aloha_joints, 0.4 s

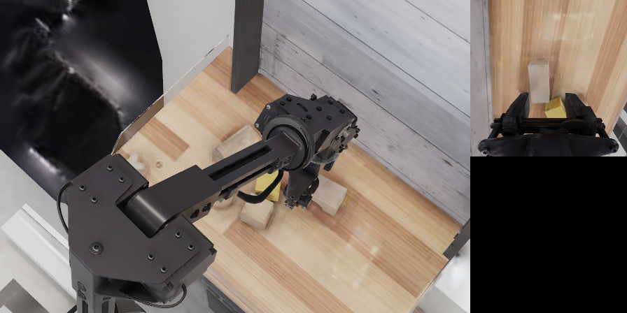R joints -3 13 23 2 54 -103, 307 -8 66, 2 0 -100, -99 -17 -2, 47. Camera 9 -165 877, 30 27 -92, 67 -74 0
[-0.046, 0.220, 0.395, 0.031, 0.937, -1.801, 0.85]

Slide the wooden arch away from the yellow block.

[-0.059, 0.284, 0.341, 0.024, 0.933, -1.818, 0.85]
